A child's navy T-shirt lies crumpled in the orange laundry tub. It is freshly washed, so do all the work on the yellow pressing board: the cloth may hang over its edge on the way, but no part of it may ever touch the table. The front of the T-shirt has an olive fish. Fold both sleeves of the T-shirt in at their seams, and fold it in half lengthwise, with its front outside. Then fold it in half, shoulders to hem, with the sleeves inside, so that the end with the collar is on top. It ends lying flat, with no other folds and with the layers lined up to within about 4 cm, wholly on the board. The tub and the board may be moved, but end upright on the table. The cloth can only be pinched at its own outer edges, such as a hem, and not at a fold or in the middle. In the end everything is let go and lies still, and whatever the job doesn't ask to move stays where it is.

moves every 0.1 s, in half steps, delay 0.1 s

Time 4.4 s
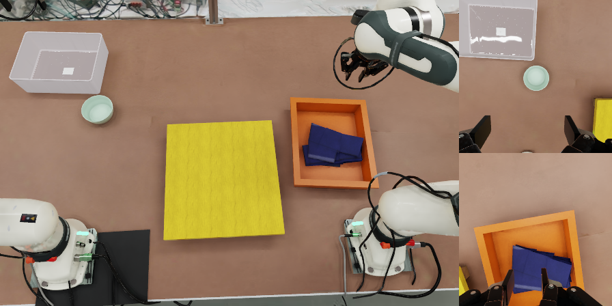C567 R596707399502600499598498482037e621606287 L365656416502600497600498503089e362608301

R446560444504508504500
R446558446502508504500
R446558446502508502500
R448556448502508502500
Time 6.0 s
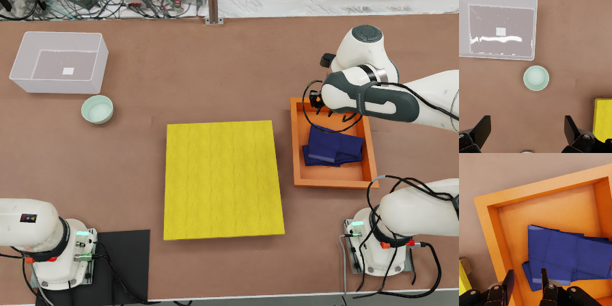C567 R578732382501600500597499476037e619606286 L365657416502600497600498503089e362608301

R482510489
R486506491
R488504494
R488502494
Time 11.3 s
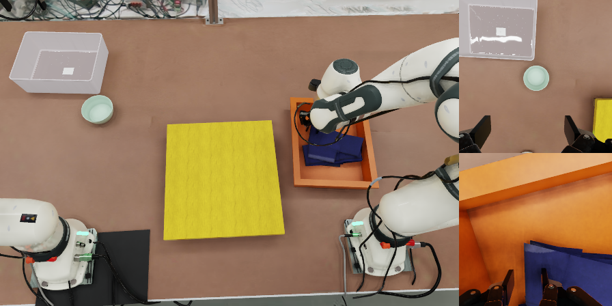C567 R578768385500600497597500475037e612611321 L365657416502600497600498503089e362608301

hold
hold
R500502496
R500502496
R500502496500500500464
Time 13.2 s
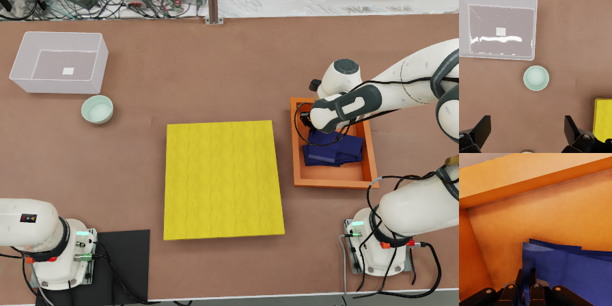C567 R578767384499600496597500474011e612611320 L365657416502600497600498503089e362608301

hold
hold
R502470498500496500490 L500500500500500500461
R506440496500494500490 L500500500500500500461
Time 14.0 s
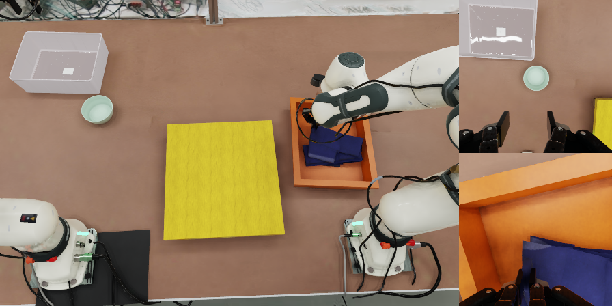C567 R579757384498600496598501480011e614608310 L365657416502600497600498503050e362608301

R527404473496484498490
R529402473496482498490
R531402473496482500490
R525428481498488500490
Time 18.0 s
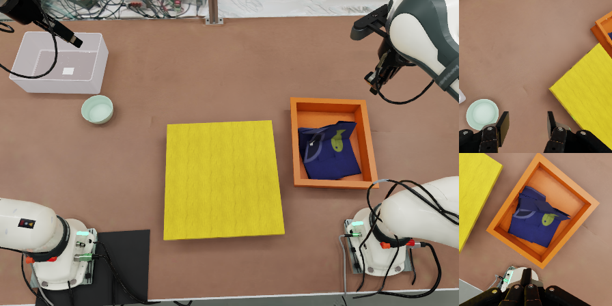C567 R592671364504599490581503559001e630612261 L394665398541591511575473440050e359607271

R504498506
R502498504
R500498504
hold
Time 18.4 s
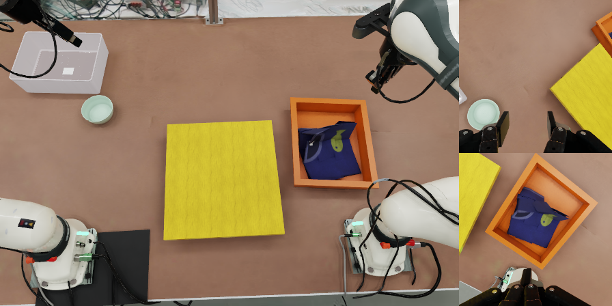C567 R593671364504599490581502558001e630612261 L394665399541591511575473440050e359607271

hold
hold
hold
hold
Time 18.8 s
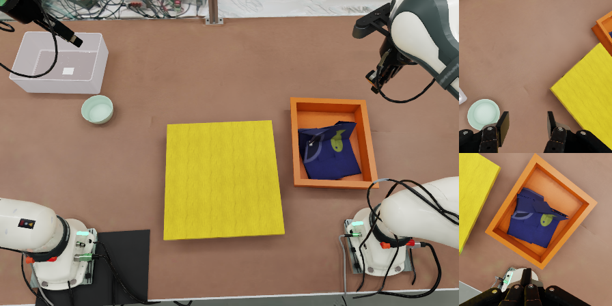C567 R593671364504599490582502557001e630612261 L394665399540591510575473440050e359607272

hold
hold
hold
hold
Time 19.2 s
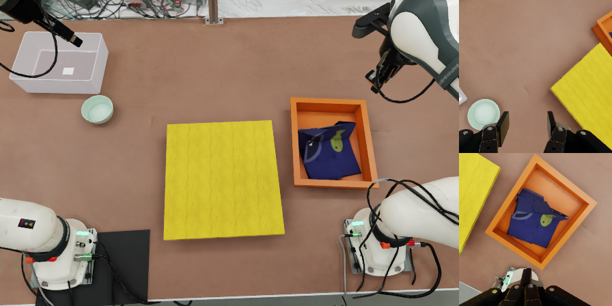C567 R592670365504599490582502558001e630612261 L394665399540591510575473440050e359607272

hold
hold
hold
hold
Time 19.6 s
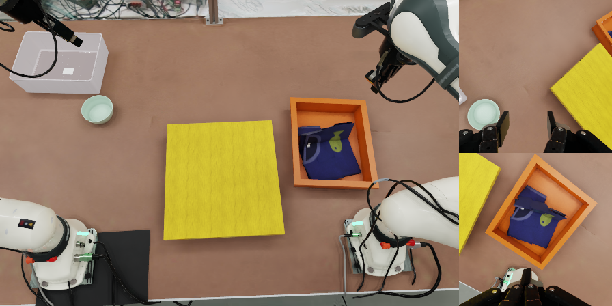C567 R592670365504599490582502558001e630612261 L394665399541591510575473440050e359607272

hold
hold
hold
hold
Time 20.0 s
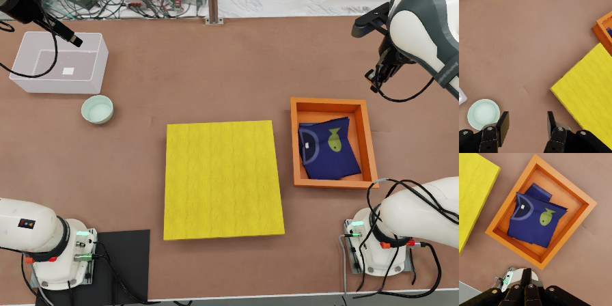C567 R592671365504599490582502558001e630612262 L394665399541591510575473440050e359607272

hold
hold
hold
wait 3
R496528490498502500537
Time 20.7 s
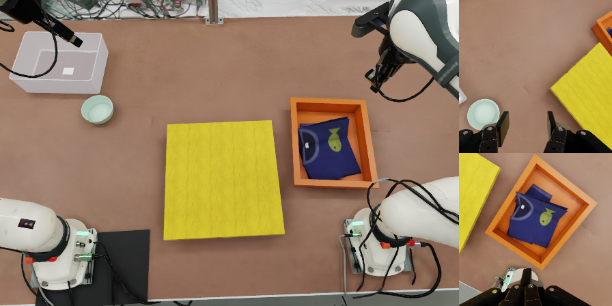C567 R592671365504599490582502558001e630612262 L394665399541591510575473440050e359607272

R489556484498504502537
R483580477496506502535
R477598475496508504521
R473606473498508506508
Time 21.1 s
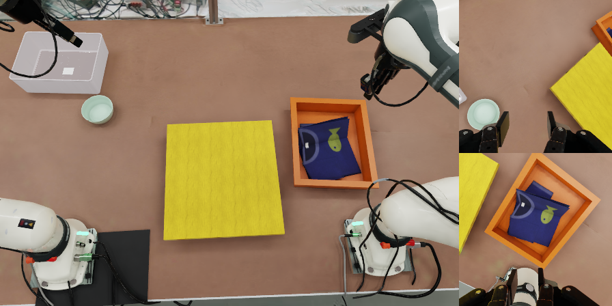C567 R591678363505599487583503556037e629612262 L394665399541591510575473440050e359607272

R473604473500508508500
R473604471500508508500
R473602469500508508500
R473598467500508508500
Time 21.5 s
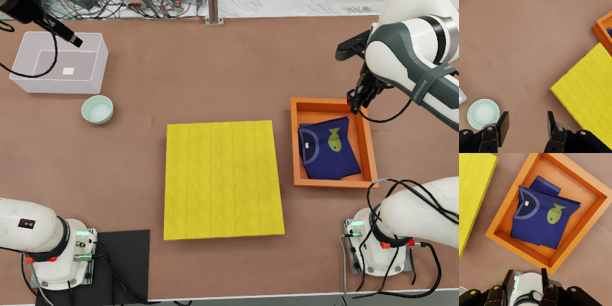C567 R588690361504599484585505553037e629612262 L394665399541591510575473440050e359607272

R471598467502508508500
R471600467502508508500
R471598467502508508500
R471600467500508508500
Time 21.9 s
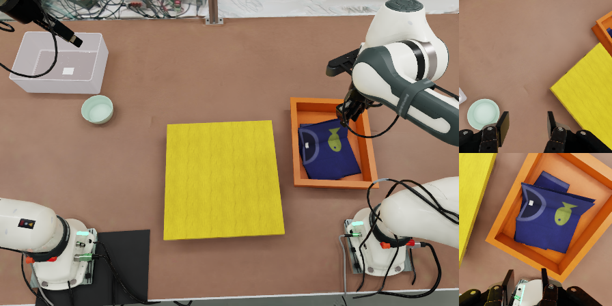C567 R585704358502598483587507550037e628612262 L394665399541591510575473440050e359607272

R469600467500508508500
R469598469498508508500
R469600469498508506500
R469600469498508506500
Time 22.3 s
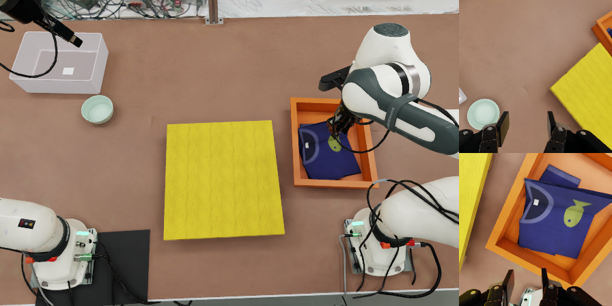C567 R582717354500598482588509546037e628612263 L394665399541591510575473440050e359607272

R469594471498508506500
R475574475498506506500
R479562479498506506500
R481552481500506504500
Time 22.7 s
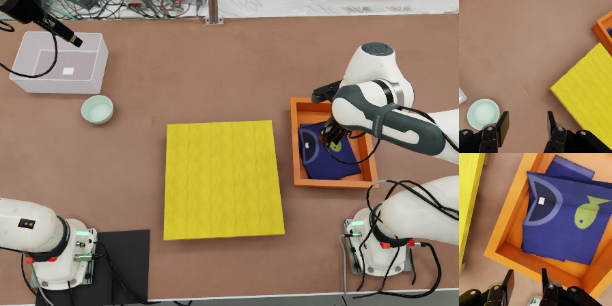C567 R579729351498598480589511543037e626610267 L394665399541591510575473440050e359607272

R481548481500504504500
R483544481
R485540481500504504500
R487536483502504504500
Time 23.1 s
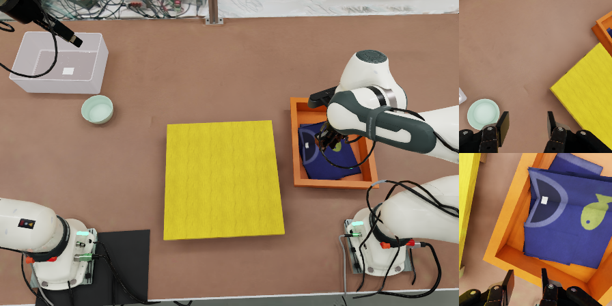C567 R578734350497598479590512542037e625609270 L394665399541591510575473440050e359607272

R487532485502504504500
R489532484
R489530484
R489528484
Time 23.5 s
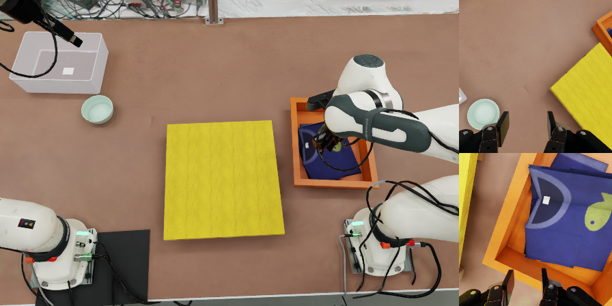C567 R577737349497598478590512541037e624608273 L394665399541591510575473440050e359607272

R491522486
R490518488
R492514490
R492512490
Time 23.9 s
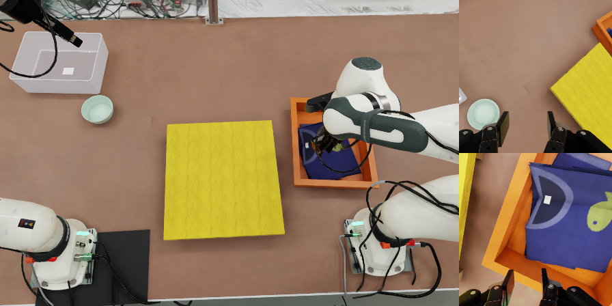C567 R577739349497598478590512541037e624608274 L394665399541591510575473440050e359607271

R492512488
R492512488
R496510490
R498506492
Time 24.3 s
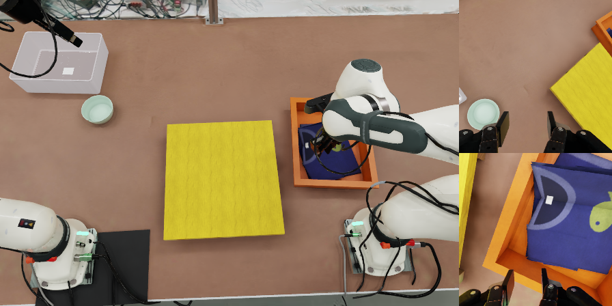C567 R576740348496598479591513541037e624608274 L394665399541591510575473440050e359607271

hold
hold
R502494502
R502494502
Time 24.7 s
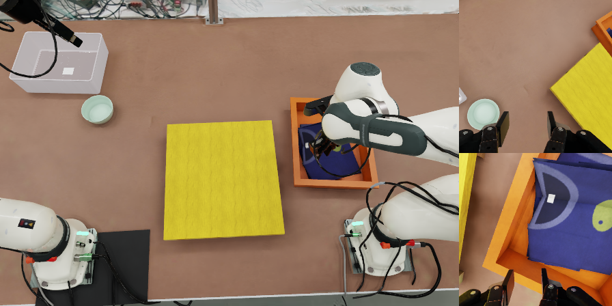C567 R575741347496598479591513540037e625608274 L394665399541591510575473440050e359607271

R502496502
R502496500
R500496500
R500496500
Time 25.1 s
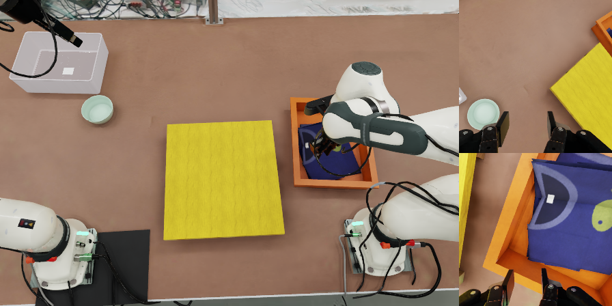C567 R575741348495598479591513540037e625608274 L394665399541591510575473440050e359607271

hold
hold
R502500498
R504500496
